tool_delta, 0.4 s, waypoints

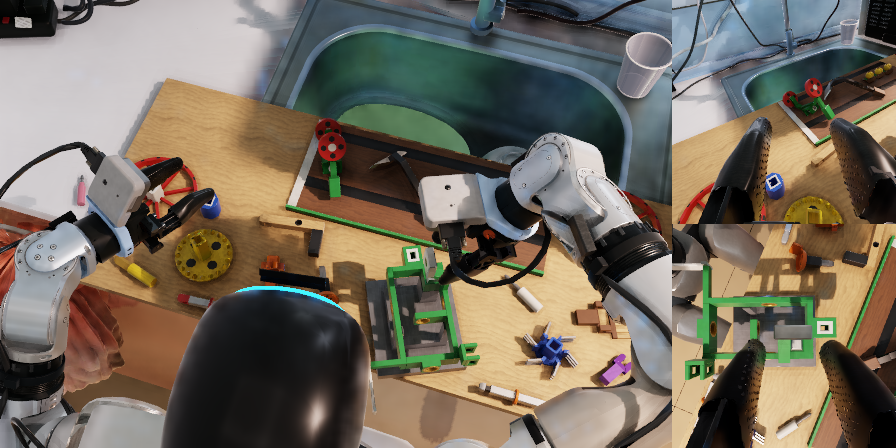R 114 692 336, -51 86 -7, -10 2 100, 38. L -162 683 421, 69 20 70, 69 10 -72, 40. Camera 860, 0 88 47, 100 0 0

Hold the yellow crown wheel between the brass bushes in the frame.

R501500482500501499501 L385513469490492492510
